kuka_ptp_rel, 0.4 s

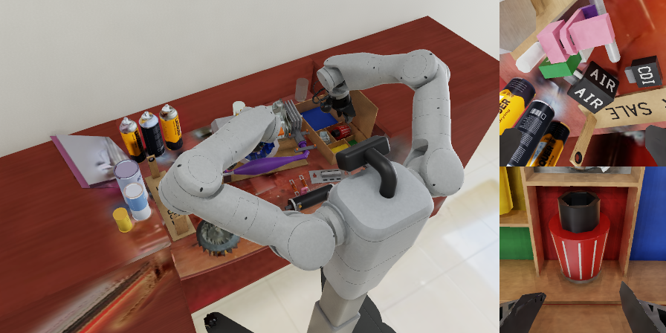R joints -146 61 117 -78 35 26 66, 486 -342 100, -1 -34 -94, 100 -2 0, 53. L joints 132 45 -140 -121 -6 41 -67, 450 194 220, 53 24 -81, -77 53 -34, 82. Camera -363 525 1178, 57 -31 -76, -48 -88 0

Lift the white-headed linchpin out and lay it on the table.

R: GRIP(52.9)
L: PTP_REL {A1 -0.12, A2 15.77, A3 3.85, A4 1.23, A5 1.54, A6 -1.31, A7 1.79}
